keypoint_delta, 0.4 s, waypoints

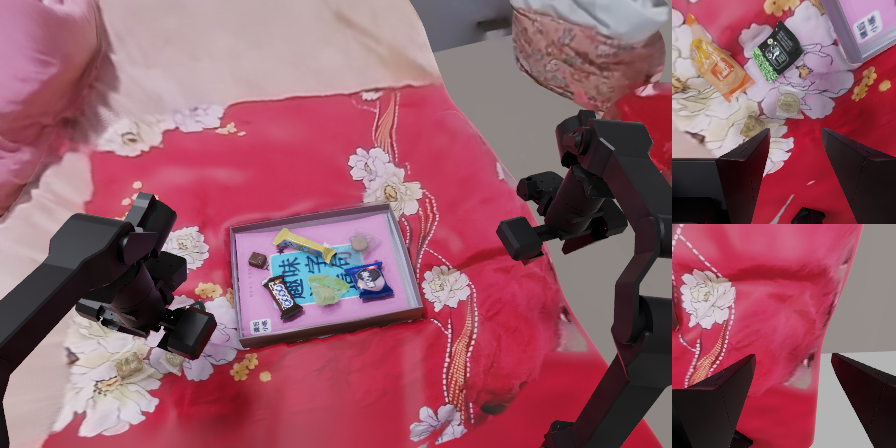R 336 694 434, 0 100 -3, 96 1 29, 69. L -257 705 296, 0 100 -3, 93 -1 -36, 47. Camera 803, 0 82 58, 100 0 0

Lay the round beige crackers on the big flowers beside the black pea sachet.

R500500500495500499504500502 L500460480503500498495500501
